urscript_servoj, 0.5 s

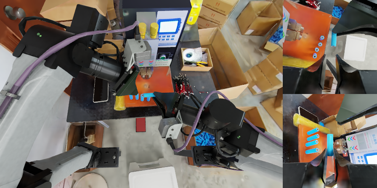R joints 57 51 28 14 -8 -59, 193 14 232, 42 90 -15, 53 -11 84, 13. L joints -20 78 86 -74 45 40, 208 85 270, 3 -76 -65, -94 -24 24, 22. Camera 28 70 642, 40 -1 -92, -2 -100 1
servoj([0.9923, 0.8859, 0.4903, 0.2459, -0.1383, -1.0315]) # right
rq_move(216) # right
servoj([-0.3462, 1.3542, 1.4968, -1.2936, 0.7845, 0.6953]) # left
rq_move(192) # left

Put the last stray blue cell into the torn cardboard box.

servoj([0.9965, 0.8654, 0.5034, 0.2730, -0.1262, -1.0491]) # right
rq_move(255) # right
servoj([-0.3539, 1.3447, 1.4884, -1.3219, 0.8111, 0.7092]) # left
rq_move(195) # left
